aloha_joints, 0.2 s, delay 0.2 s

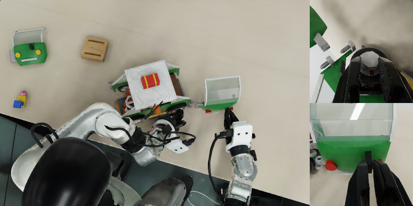R joints -8 -62 12 9 58 -5 28, 345 -240 91, 86 46 -23, 47 -88 -1, 8. L joints -107 -11 -115 12 -58 67 17, 309 -104 37, 76 -21 -62, -42 57 -71, 21. Camera 55 -128 928, 28 11 -95, 36 -93 0
[-1.865, -0.193, -2.003, 0.209, -1.015, 1.162, 0.291, 0.25, -0.142, -1.078, 0.201, 0.155, 1.005, -0.079, 0.480, 0.10]

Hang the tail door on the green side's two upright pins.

[-1.865, -0.193, -2.003, 0.209, -1.015, 1.162, 0.291, 0.00, -0.184, -1.082, 0.223, 0.149, 0.999, -0.029, 0.439, 0.00]
